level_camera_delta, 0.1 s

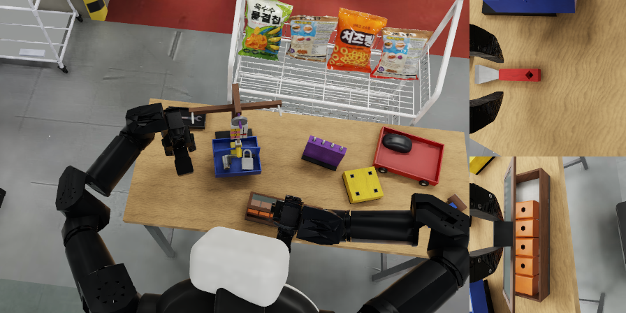R 176 1230 354, 9 93 36, -97 1 23, 36. L -156 1264 557, -3 99 14, -98 0 -22, 47. Camera 1328, 1 92 39, 100 -2 0

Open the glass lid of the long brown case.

R504492517496501502494 L500500500500500500501
